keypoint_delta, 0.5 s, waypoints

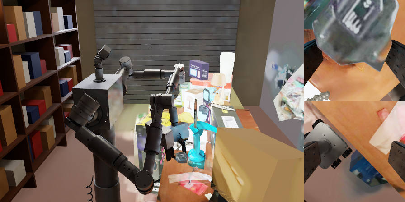R 53 671 1088, 16 98 12, 62 0 -79, 78. L 147 760 1237, 14 97 -21, -83 0 -55, 71. Base. Head 12 42. Camera 781, 0 34 94, 100 0 0

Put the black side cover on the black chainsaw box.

R500500500503500496497500503 L491483506533501524465501479 E500500
